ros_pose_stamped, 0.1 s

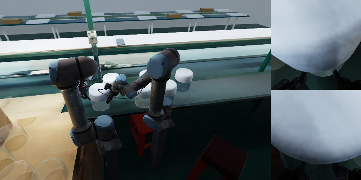R 330 113 94, 36 29 -88, 73 -68 7, 61. L 445 244 94, -17 -48 -86, -71 67 -24, 60. Camera -662 319 969, 72 -33 -61, -41 -91 0
right_pose: {position: {x: 0.3303, y: 0.1130, z: 0.0938}, orientation: {x: -0.888, y: -0.393, z: -0.232, w: 0.063}}
right_gripper: {position: 0.0606}
left_pose: {position: {x: 0.4449, y: 0.2440, z: 0.0936}, orientation: {x: 0.355, y: -0.897, z: 0.201, w: 0.172}}
left_gripper: {position: 0.0597}

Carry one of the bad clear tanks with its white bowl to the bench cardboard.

right_pose: {position: {x: 0.3385, y: 0.1197, z: 0.1168}, orientation: {x: -0.885, y: -0.399, z: -0.232, w: 0.065}}
right_gripper: {position: 0.0596}
left_pose: {position: {x: 0.4484, y: 0.2517, z: 0.1145}, orientation: {x: 0.361, y: -0.894, z: 0.202, w: 0.171}}
left_gripper: {position: 0.0603}
